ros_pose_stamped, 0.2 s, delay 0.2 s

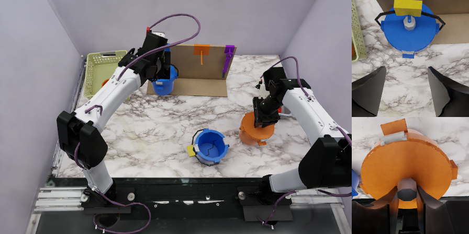R 259 -300 136, 18 -2 -98, -2 -100 2, 26. L 438 114 249, 76 -5 -65, -7 -100 -1, 65. Camera -109 44 852, 49 -1 -87, -1 -100 0
right_pose: {position: {x: 0.2594, y: -0.3003, z: 0.1362}, orientation: {x: 0.996, y: -0.010, z: 0.092, w: 0.010}}
right_gripper: {position: 0.0259}
left_pose: {position: {x: 0.4375, y: 0.1143, z: 0.2486}, orientation: {x: 0.907, y: -0.035, z: 0.420, w: 0.012}}
left_gripper: {position: 0.0655}

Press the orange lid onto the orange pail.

right_pose: {position: {x: 0.2574, y: -0.3002, z: 0.1245}, orientation: {x: 0.996, y: -0.010, z: 0.089, w: 0.010}}
right_gripper: {position: 0.0000}
left_pose: {position: {x: 0.4376, y: 0.1143, z: 0.2488}, orientation: {x: 0.907, y: -0.035, z: 0.420, w: 0.012}}
left_gripper: {position: 0.0656}
